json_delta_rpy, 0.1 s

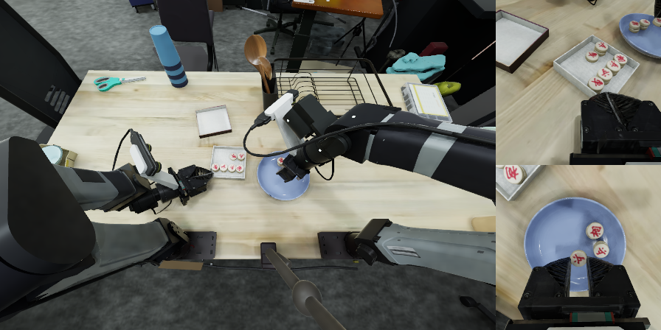R 215 -64 58, 15 16 -98, 73 -68 0, 23. L 206 180 31, 52 -77 -37, -79 -60 13, 0. Camera 21 65 525, 40 -1 -92, 0 -100 2

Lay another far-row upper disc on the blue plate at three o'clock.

{"right": {"position": {"x": -2.2, "y": -5.6, "z": -4.1}, "rotation": {"roll": 0.0, "pitch": 0.3, "yaw": -1.6}, "grip": 0.17}}
